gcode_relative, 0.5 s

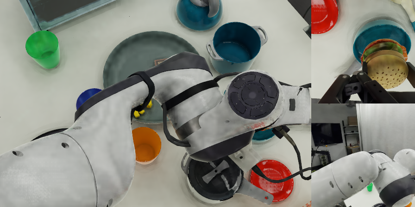R 851 -138 85, 39 8 -92, -15 99 2, 61. Camera 485 -282 918, 20 32 -93, 85 -53 0

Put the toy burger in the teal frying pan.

G91 G1 X-0.2 Y0.4 Z-0.5 A0.0 B0.0 C0.0 S21.3
